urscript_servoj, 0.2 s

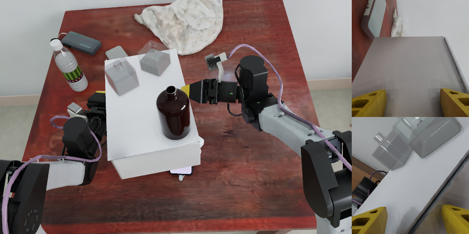R joints 20 122 86 23 -59 37, 469 7 223, 19 98 -12, 64 -21 -74, 55. L joints -5 106 39 61 4 -92, 479 251 158, 98 -17 -10, 10 2 99, 53. Camera 4 -14 847, 51 7 -86, 3 -100 -6
servoj([0.3404, 2.1276, 1.5046, 0.3974, -1.0269, 0.6396]) # right
rq_move(108) # right
servoj([-0.0934, 1.8440, 0.6837, 1.0639, 0.0709, -1.5994]) # left
rq_move(113) # left

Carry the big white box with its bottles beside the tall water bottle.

servoj([0.4699, 2.1062, 1.4827, 0.5550, -0.9015, 0.7012]) # right
rq_move(111) # right
servoj([-0.0275, 1.8513, 0.6381, 1.1629, 0.3962, -1.5660]) # left
rq_move(105) # left
